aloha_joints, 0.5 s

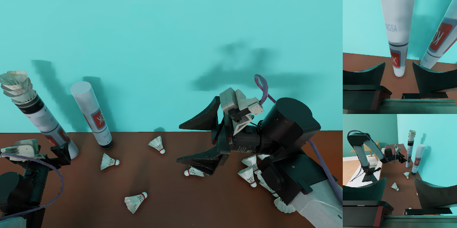R joints 15 90 77 12 -67 0, 355 -49 362, 13 99 0, 99 -13 -1, 87. L joints 8 103 34 70 0 0, 464 380 152, 99 14 3, 14 -99 -1, 86. Camera 150 0 703, 64 -5 -77, -3 -100 4
[0.148, 1.795, 0.599, 1.225, 0.009, 0.004, 0.99, 0.270, 1.573, 1.348, 0.216, -1.167, 0.004, 0.99]

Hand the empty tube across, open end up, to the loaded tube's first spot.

[0.058, 1.458, 0.484, 1.000, 0.013, 0.005, 1.00, 0.270, 1.573, 1.348, 0.216, -1.167, 0.004, 1.00]
